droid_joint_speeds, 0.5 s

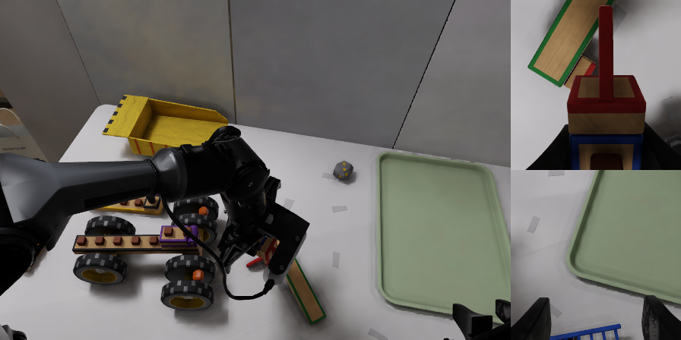R joints 21 36 -27 -6 41 5, 195 -246 215, 67 21 -71, 31 -95 1, 51. L joints -42 104 -72 1 55 64, 275 58 123, 10 -8 -99, -95 29 -12, 31. Camera -20 -9 693, 61 14 -78, 22 -97 0

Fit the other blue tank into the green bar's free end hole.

[0.01, 0.00, 0.00, -0.02, 0.00, 0.03, 0.49, 0.20, 0.27, -0.28, 0.00, 0.11, -0.50, 1.00]
